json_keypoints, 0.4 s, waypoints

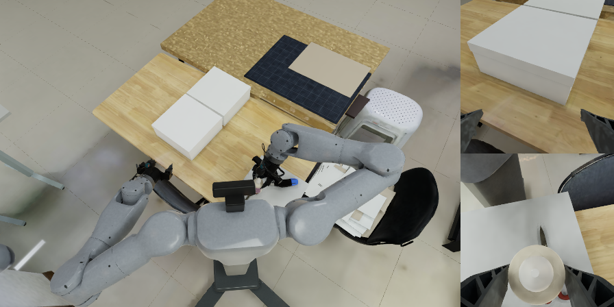R 223 -108 216, -30 38 -87, 79 61 -1, 40. L 358 297 178, 78 -23 -58, -28 -96 1, 83. Camera -182 18 1267, 47 -2 -89, -7 -100 -2
{"right": {"points": [260.1, -154.4, 320.4, 199.5, -126.6, 216.2, 247.4, -90.1, 215.5]}, "left": {"points": [264.4, 324.1, 247.8, 344.3, 247.3, 178.7, 372.6, 345.9, 178.1]}}

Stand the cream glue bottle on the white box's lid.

{"right": {"points": [226.3, -203.0, 288.6, 180.0, -164.3, 184.4, 195.3, -151.4, 184.3]}}
